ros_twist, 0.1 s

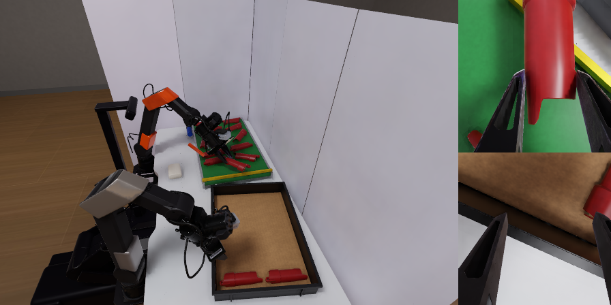R 285 -367 95, 41 14 -90, 27 -96 -3, 56. L 401 53 111, 52 -53 -68, -71 -70 0, 35. Camera 220 -787 781, 17 79 -59, 98 -22 0

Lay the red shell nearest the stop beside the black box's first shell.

right_twist: {linear: {x: -0.042, y: 0.176, z: 0.074}, angular: {x: 0.08, y: -0.11, z: 1.13}}
right_gripper: {position: 0.057}
left_twist: {linear: {x: -0.126, y: -0.123, z: 0.010}, angular: {x: 0.00, y: 0.00, z: -0.95}}
left_gripper: {position: 0.000}
